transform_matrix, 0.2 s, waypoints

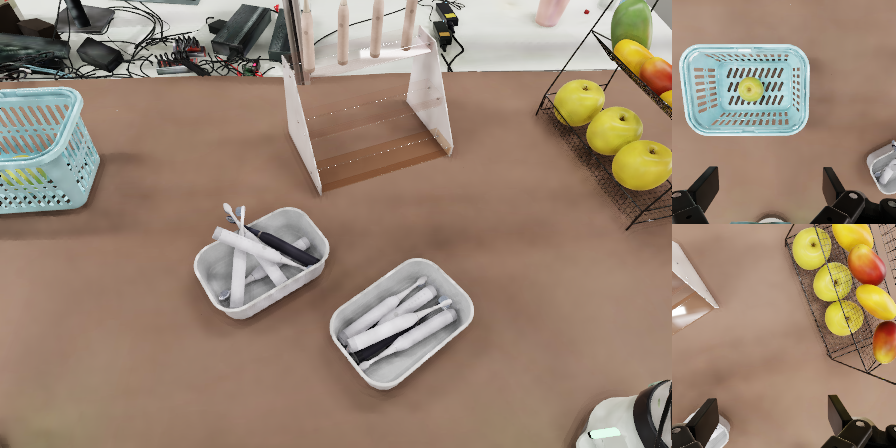R 547 -566 505, -5 0 -100, -16 -99 1, 89. L 554 528 518, -6 -2 -100, 5 -100 2, 89. Camera -111 -69 769, 59 -1 -80, -2 -100 0
right matrix: 0.986 -0.156 -0.050 0.547 -0.157 -0.988 0.002 -0.566 -0.049 0.006 -0.999 0.505; gripper: 0.089
left matrix: 0.997 0.051 -0.062 0.554 0.050 -0.999 -0.020 0.528 -0.063 0.017 -0.998 0.518; gripper: 0.089

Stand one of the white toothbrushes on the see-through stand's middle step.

right matrix: 0.986 -0.156 -0.050 0.545 -0.157 -0.988 0.002 -0.560 -0.049 0.006 -0.999 0.503
left matrix: 0.998 0.034 -0.056 0.552 0.034 -0.999 -0.016 0.526 -0.057 0.014 -0.998 0.518; gripper: 0.069
